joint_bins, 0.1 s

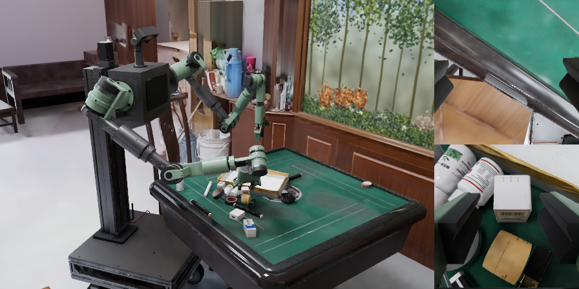R joints 149 -83 -94 -45 60 106 -91, 493 -86 67, -28 58 -76, 90 43 0, 44. L joints 49 82 -89 -108 -31 141 -37, 421 437 107, 3 -4 -100, 2 -100 4, 75. Camera 936 -1678 866, -32 88 -34, 94 34 0

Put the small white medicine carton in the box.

128 127 127 129 127 126 128 146 128 128 128 128 128 128 128 255
